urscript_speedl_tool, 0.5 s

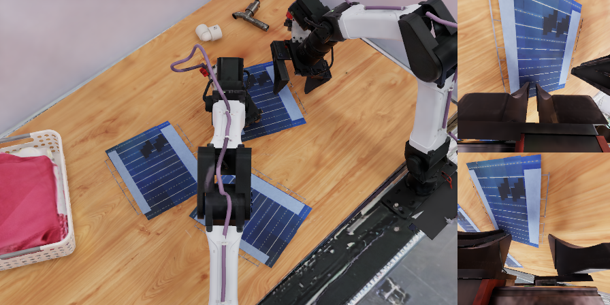R 153 1139 907, -40 91 12, 88 35 31, 87. L 51 1163 828, 19 80 57, 85 -43 31, 15. Camera 1186, 0 85 53, 100 0 0

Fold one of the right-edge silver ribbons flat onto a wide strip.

speedl(in_tool([-0.008, 0.015, 0.038, 0.00, 0.00, 0.00]), a=5) # right
rq_move(2) # right
speedl(in_tool([-0.011, -0.011, 0.022, 0.00, 0.00, 0.00]), a=5) # left
rq_move(213) # left
